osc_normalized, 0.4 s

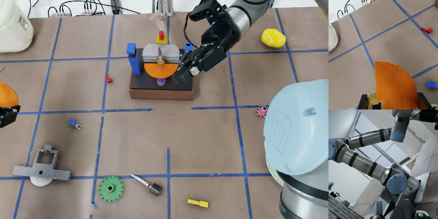R 478 -47 329, -74 67 -2, 49 51 -71, 33. L 484 446 215, 62 -8 -78, -39 -89 -22, 70. Camera 177 -28 802, 42 4 -91, -1 -100 -5

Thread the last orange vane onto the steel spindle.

[0.000, 0.000, 0.000, 0.000, 0.000, 0.000, 0.24, 0.049, -0.578, 0.460, 0.028, -0.344, -0.374, -0.32]
